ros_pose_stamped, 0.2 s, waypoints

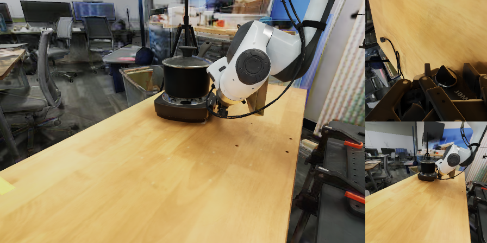R 549 -78 50, 48 -68 -55, -17 55 -82, 48. Camera 245 587 331, 52 -73 -45, -81 -59 1
pose: {position: {x: 0.5485, y: -0.0778, z: 0.0497}, orientation: {x: -0.189, y: 0.860, z: -0.437, w: 0.182}}
gripper: {position: 0.0477}

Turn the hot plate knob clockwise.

pose: {position: {x: 0.5487, y: -0.0778, z: 0.0494}, orientation: {x: -0.189, y: 0.860, z: -0.437, w: 0.181}}
gripper: {position: 0.0478}
